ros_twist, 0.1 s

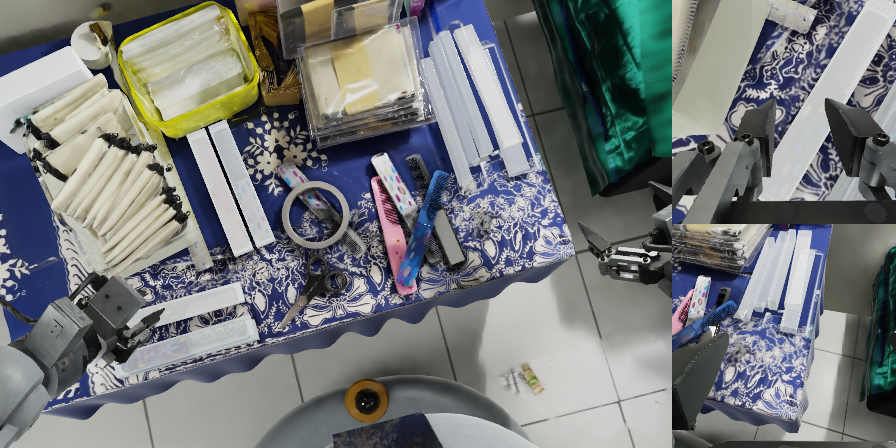R 290 -333 190, 76 23 -61, 27 -96 -2, 98. L 326 249 45, 30 -44 -85, -83 -56 -1, 35. Camera 157 37 1153, 19 -5 -98, -24 -97 0

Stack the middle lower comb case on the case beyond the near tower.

right_twist: {linear: {x: 0.000, y: 0.000, z: 0.000}, angular: {x: 0.00, y: 0.00, z: 0.00}}
right_gripper: {position: 0.098}
left_twist: {linear: {x: 0.032, y: -0.123, z: 0.004}, angular: {x: -0.02, y: -0.01, z: 0.70}}
left_gripper: {position: 0.035}
